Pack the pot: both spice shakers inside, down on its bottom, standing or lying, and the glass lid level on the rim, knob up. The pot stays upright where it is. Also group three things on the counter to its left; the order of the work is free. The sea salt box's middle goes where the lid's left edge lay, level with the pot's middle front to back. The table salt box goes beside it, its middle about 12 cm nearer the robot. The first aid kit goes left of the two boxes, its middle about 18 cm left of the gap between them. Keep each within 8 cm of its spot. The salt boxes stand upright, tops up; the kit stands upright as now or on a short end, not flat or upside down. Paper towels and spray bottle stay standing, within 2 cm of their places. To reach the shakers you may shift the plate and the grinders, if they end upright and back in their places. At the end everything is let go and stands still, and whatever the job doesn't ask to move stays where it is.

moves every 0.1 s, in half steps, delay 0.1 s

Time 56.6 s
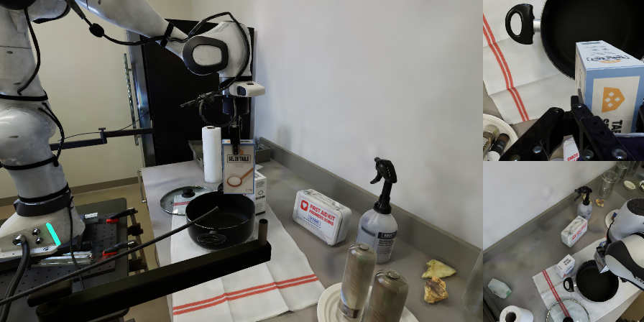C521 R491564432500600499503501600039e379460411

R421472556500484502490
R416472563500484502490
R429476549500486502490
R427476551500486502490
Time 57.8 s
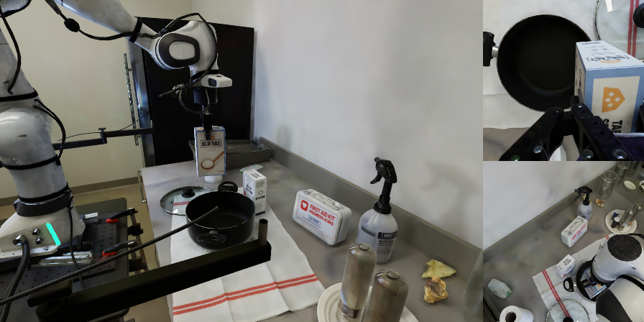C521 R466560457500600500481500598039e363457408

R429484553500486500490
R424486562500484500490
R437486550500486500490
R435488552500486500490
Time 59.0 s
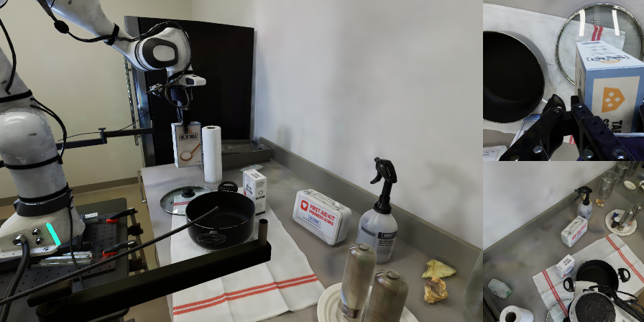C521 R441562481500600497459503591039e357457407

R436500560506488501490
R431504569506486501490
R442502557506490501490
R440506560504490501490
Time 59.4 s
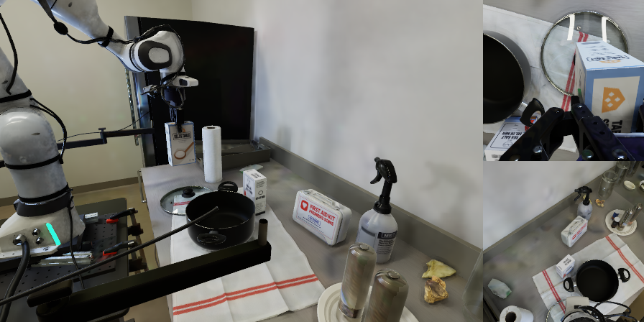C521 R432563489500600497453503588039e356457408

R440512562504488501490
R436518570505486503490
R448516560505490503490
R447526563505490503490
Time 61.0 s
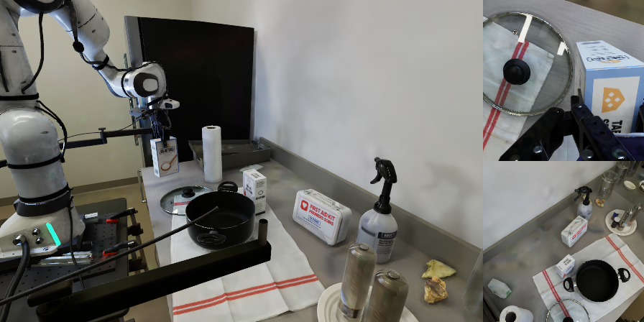C521 R408590514500600499434501575039e366459424

R490568516500492500490
R492568515500492500490
R492562513500494500490
R492554511
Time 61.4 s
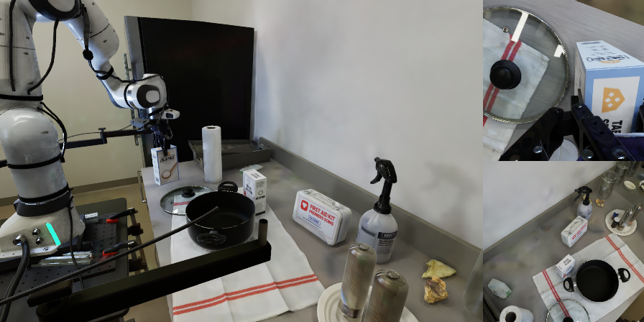C521 R408600515500600499431501573039e371462430

R493542509
R495532509
R497524507
R499518506
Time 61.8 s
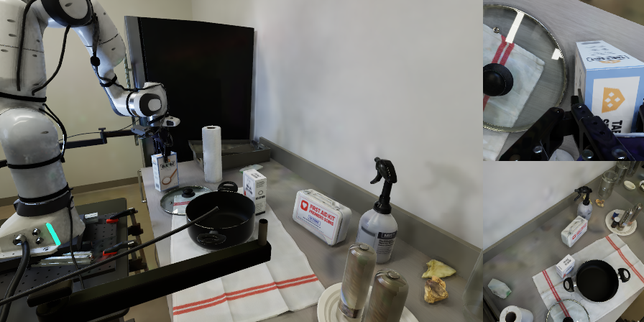C521 R407607515500600499431501572039e375464434

R499516506
R501516506
R501516504
R501512504
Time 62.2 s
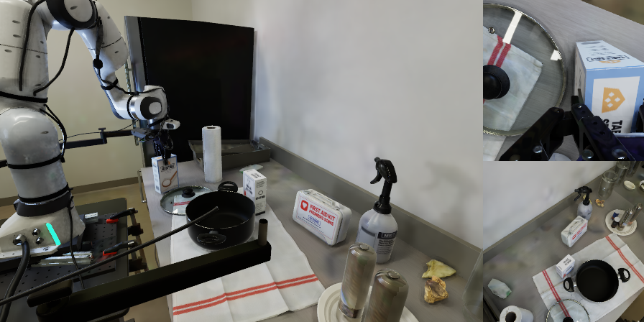C521 R407609515500600499431501572039e377465436

R501508504
R501502506
R501498506
R501498506
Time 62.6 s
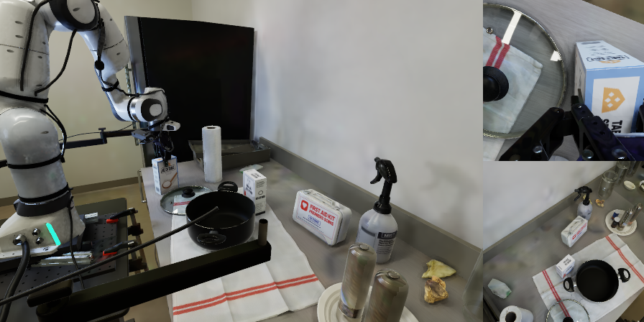C521 R407610515500600499431501572039e377465437

R501498506
R501498504
R501498504
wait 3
R500498502500500500528
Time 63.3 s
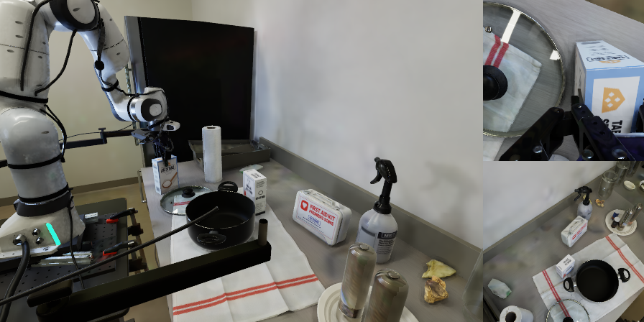C521 R407610516500600499431501572039e377465437

R500498500500500500528
R500498500500500500528
R500500498500500502521
R496466488498500502512
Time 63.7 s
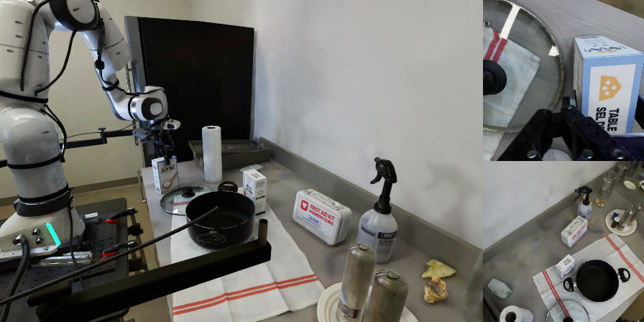C521 R408609518501600501431500572065e376465436

R493432483
R500390472496504503500
R504360461496508501500
R523360438498512500500
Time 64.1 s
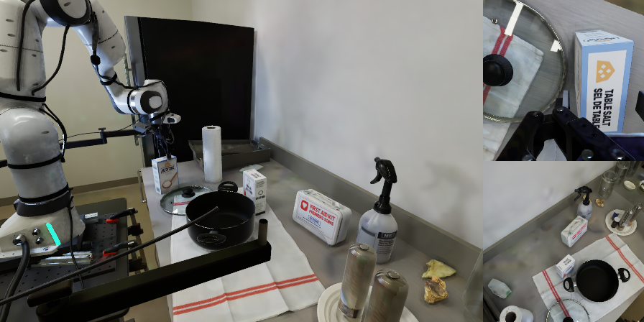C521 R410597518502600500433501575067e371462430

R538374415498514500500
R548414402498514500500
R551450395498514500500
R547476396498512502500
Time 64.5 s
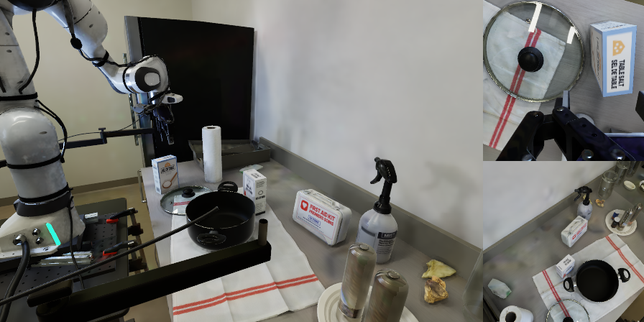C521 R419579509506600501440503580067e362458418

R525496421499508504500
R525500425499508504522
R529502425499508504522
R540500415499510504520
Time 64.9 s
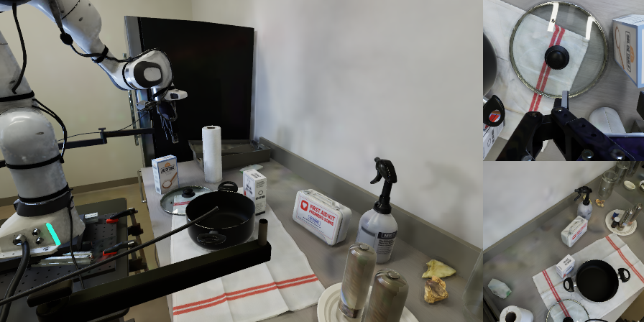C521 R426576499508600501446504584079e359457413

R529502427499506504511
R533502424498508502500
R535504422498508502500
R544504415496510501500
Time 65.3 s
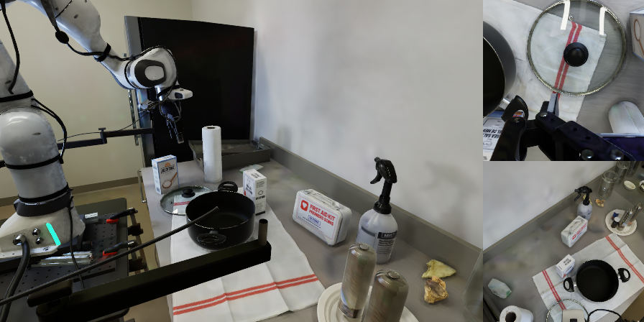C521 R433575491508600501452503588089e357457410

R532506428496506501500
R535508426496506501500
R539510423498508500500
R548510414498510498500
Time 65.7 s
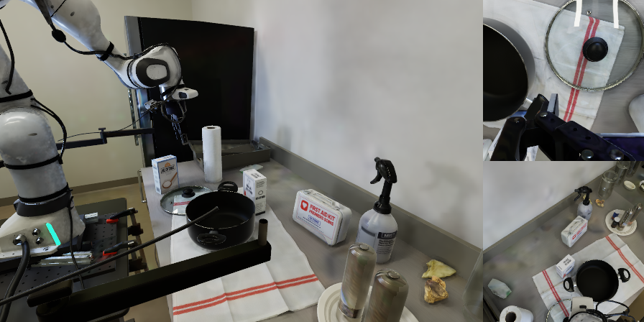C521 R441574482510600500458504591089e357457408

R536510430498506498500
R538512430498506498500
R542512431498508498500
R551512422499510496500
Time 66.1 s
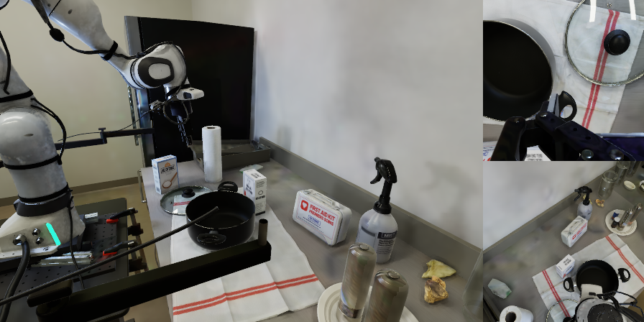C521 R448573473511599499464505593089e357457407

R541514437500506498500
R543514435500508498500
R547514434499508496500
R556516427499510496500
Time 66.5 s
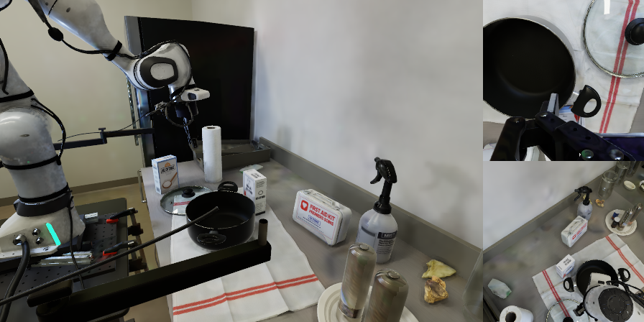C521 R456573464513599498471505596089e357457407

R544516441500508498500
R548518440500508498500
R554520439500508498500
R562522430499510496500
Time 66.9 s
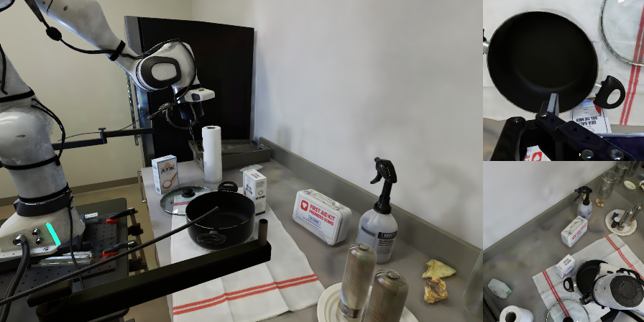C521 R462572455515599498478505597089e358457406

R552522444498508498500
R556522443498508498500
R560522442498510498500
R569522433498512498500
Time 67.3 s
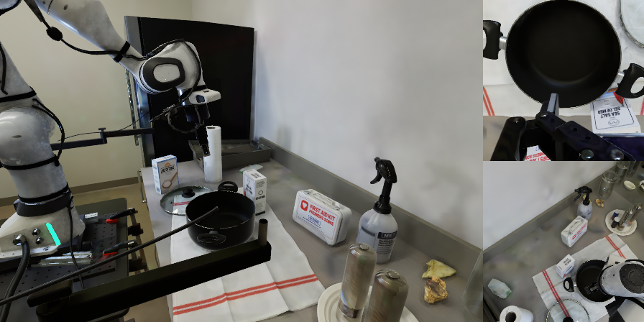C521 R470572446517598497485506599089e360457406

R556522445498508500500
R560524442498510498500
R564524442498510498500
R571524431498512498500
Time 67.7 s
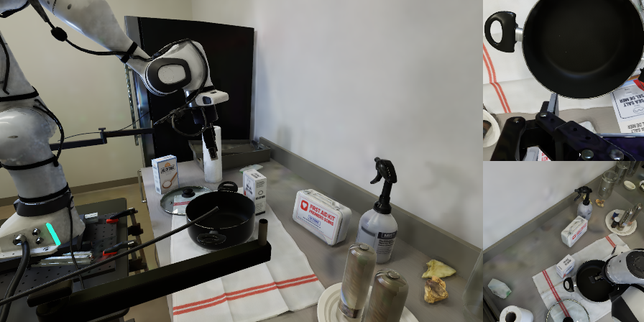C521 R478573438519598496493506600089e364457407

R556524445498510498500
R558524443498510498500
R562526440500510498500
R569524431500514498500
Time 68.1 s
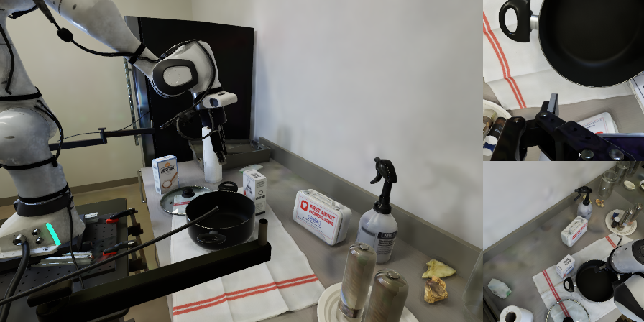C521 R485573430521598495500506600089e369458407

R556524445498510500500
R558526443498510500500
R562526442500510498500
R571526433500514498500
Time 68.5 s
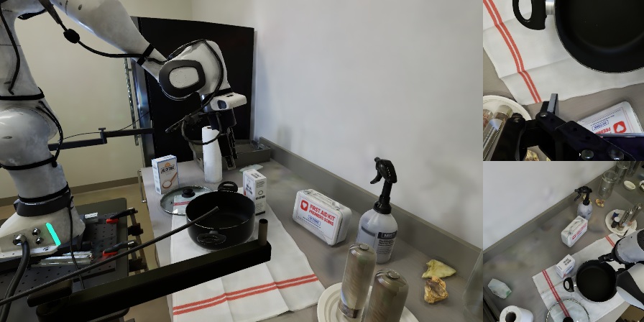C521 R493573421522597493507506600089e374459408

R556526445500510500500
R560528444500512500500
R564528444502512498500
R571528437502514498500
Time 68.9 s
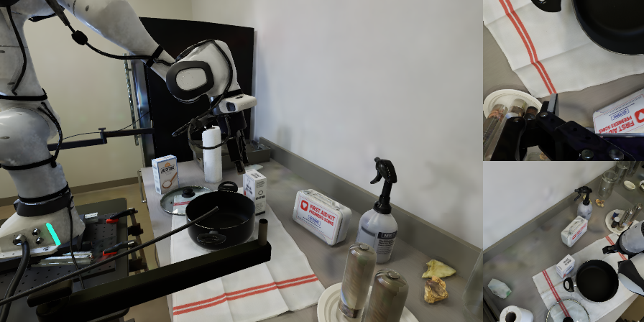C521 R501573412524597490514506599089e380460408

R557530449502512500500
R559530447504512499500
R563530446504512499500
R571530437504514497500
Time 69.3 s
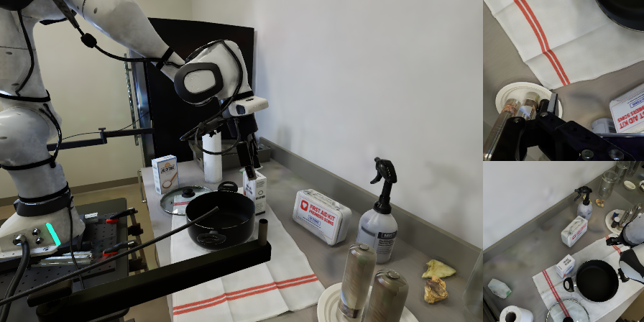C521 R509573403525596489522506597089e386462408

R557530449502510500500
R560532444502510500500
R564532442502510500500
R571532435504512499500
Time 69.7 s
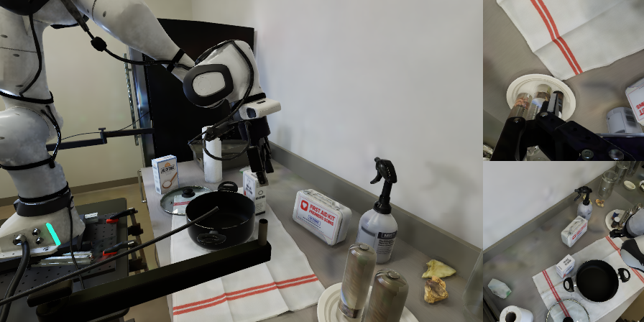C521 R517574395526596487529505596089e392465408

R559532447504508499500
R560534444502508500500
R564534442502508500500
R571534433502510500500
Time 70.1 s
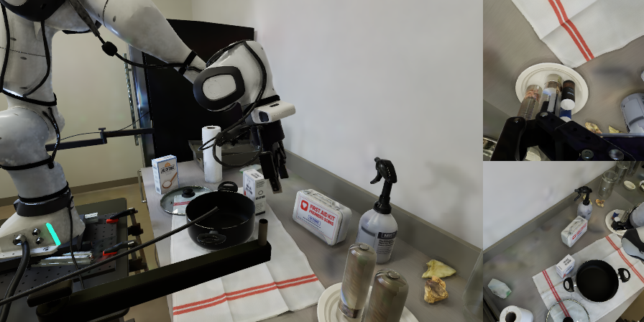C521 R525574387528595485535504594089e398469408

R557534447502506502500
R558536443502506502500
R560538440505508503500
R567536433505510503500
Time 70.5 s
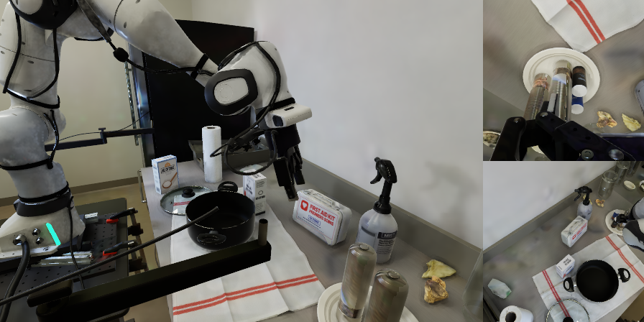C521 R533574378530594484541503591089e405473407

R553536446505506503500
R556538443503506504500
R558540441505506503500
R562540438505506505500
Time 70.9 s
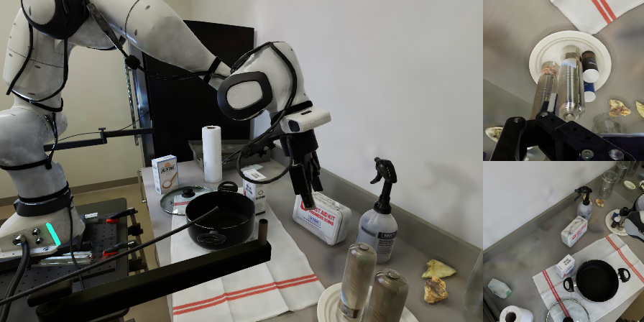C521 R541575370531593482546502589089e412478405

R553538446505504505500
R547544452505504505500
R543546461505502505500
R538548468505500505500
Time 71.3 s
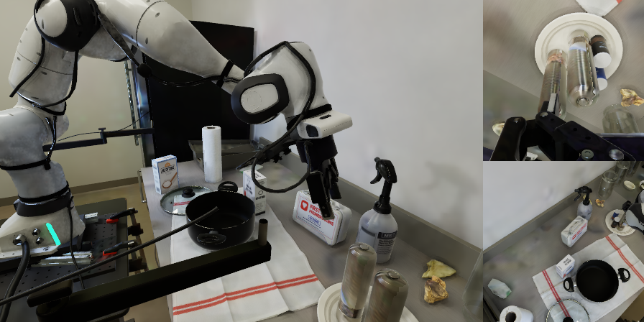C521 R548575362530593481550502587089e417484403

R532546471505500505500
R527546476505500505500
R521544479507498505500
R517542481507498505500
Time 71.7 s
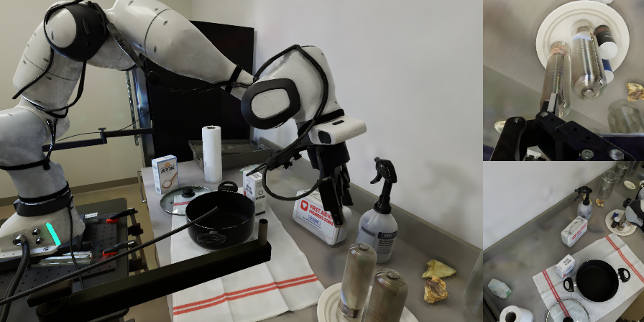C521 R553577358531593480551502586089e421489401

R514542484507498505500
R514540484507498505500
R512542486507498505500
R509540491507498507500
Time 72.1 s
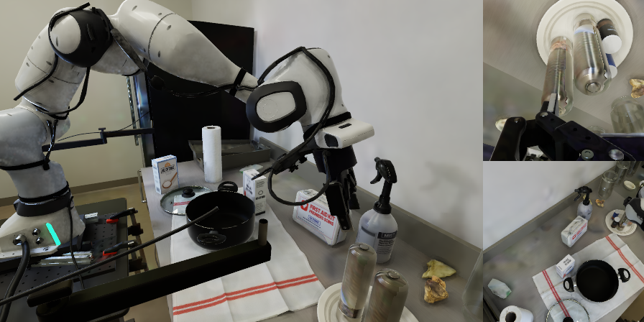C521 R555578356531593479552502585089e423492400

R503540493507496507500
R502538498507496507500
R498536498507496505500
R496536499507496505500
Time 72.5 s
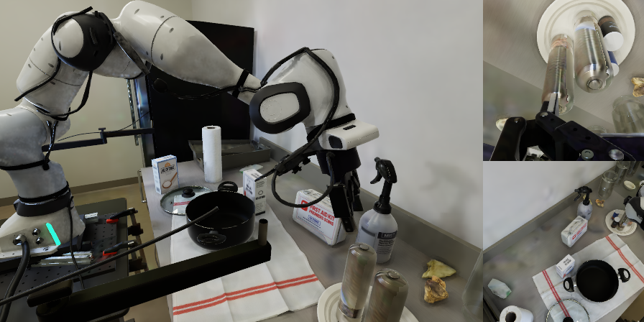C521 R556578355531593479552502585089e424493400

R496536499507496505500
R498532498507496505500
R500522500
R502510502
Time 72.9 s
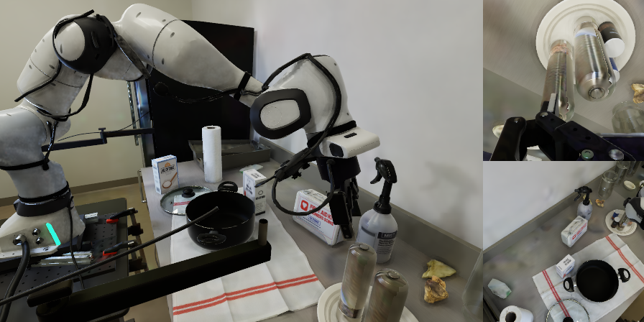C521 R555582355529594482551501586089e425495399

R502502502
R501496504
R498496502
R498496502
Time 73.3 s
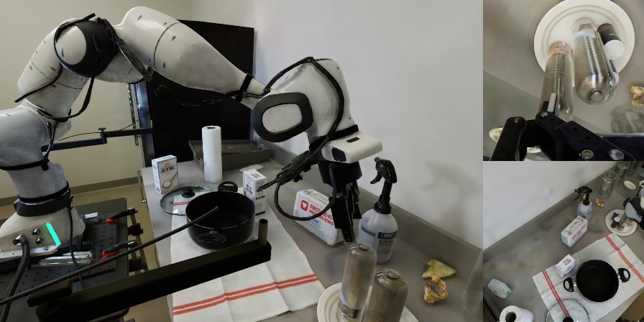C521 R556583355529594483551500586089e425496399

R496498501
R496500501
R496500501
R496500501
R496500501
R496500501
R496500501
R496500501
R496500501
R496500501
R496500501
R496500501
R503520495
R511542492
R519562489
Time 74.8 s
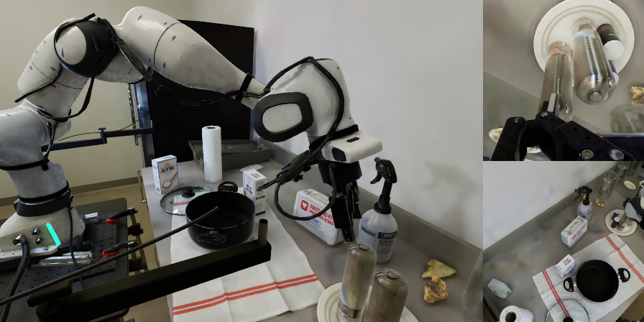C521 R555584355528594483551500586089e426497398

R528576486
R538578482
R549576478497500494500
R552566480497500492500
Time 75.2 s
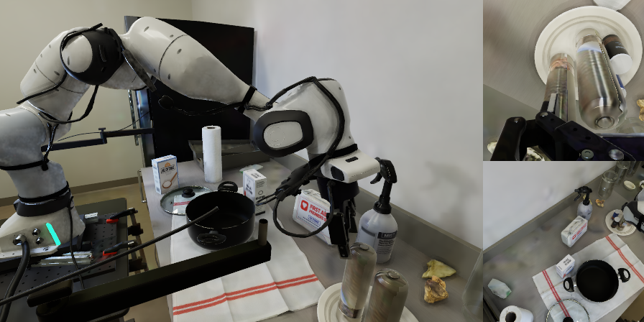C521 R555594354525595483551502586089e428501398

R550558480497500492500
R545540487499500490500
R537522490499500490500
R533510493499500490460
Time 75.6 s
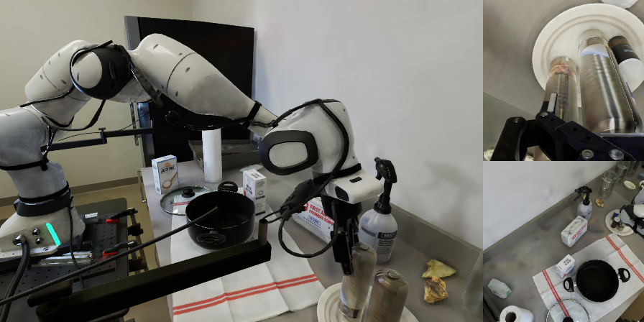C521 R557602353525595483551502586089e431507397

R529502494499500492460
R527500494499500492460
R527502494499500492460
R525504494499500494460
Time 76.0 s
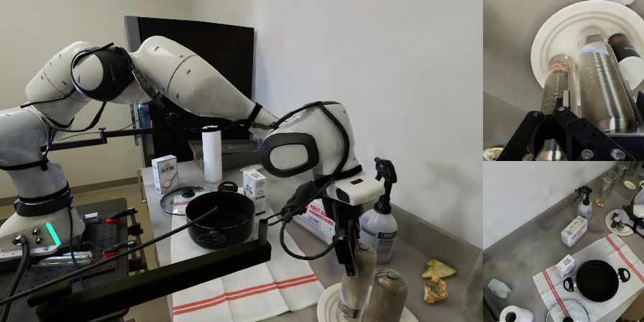C521 R558601353526595482551502586057e432508396

R521508495499500494460
R518508495499500496460
R512508496499500496460
R506500501500500498460
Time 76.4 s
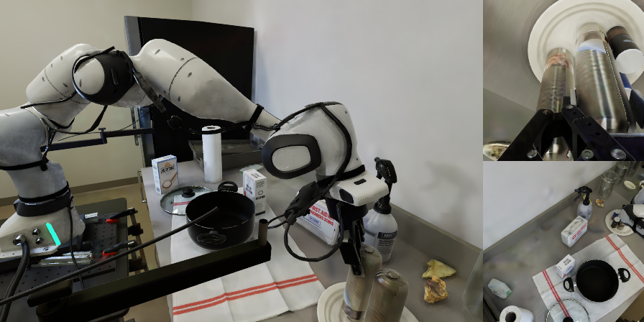C521 R561601352529594482551501586054e432510396

R500490502
R492476503
R488464502
R479448497
R471432494
R462420492
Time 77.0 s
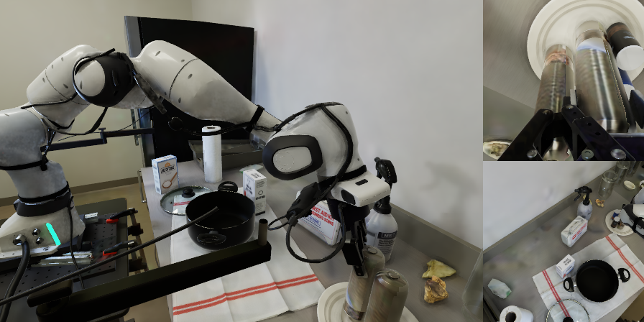C521 R561600351530594482551501586054e432509395

R450416491
R449432496
R452448501
R456462505501498506490
